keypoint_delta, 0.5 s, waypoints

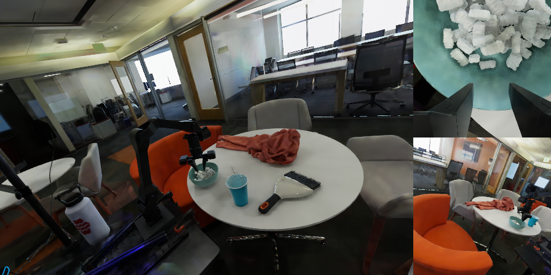R -159 488 762, -4 99 -11, 100 4 0, 32. Camera 589, -10 38 92, 97 25 0

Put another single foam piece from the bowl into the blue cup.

R499500497495499499504500502
